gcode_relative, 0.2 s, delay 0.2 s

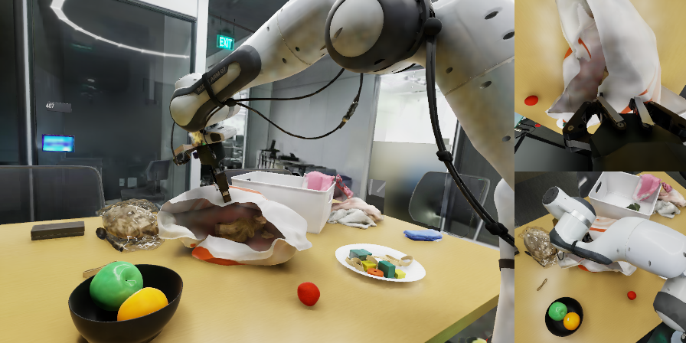R 670 -90 150, -14 -35 -93, 81 -57 10, 55. Camera 101 481 338, 62 -77 -13, -77 -63 7

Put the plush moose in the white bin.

G91 G1 X-2.0 Y-3.5 Z-10.5 A-0.1 B0.1 C-0.1 S54.9
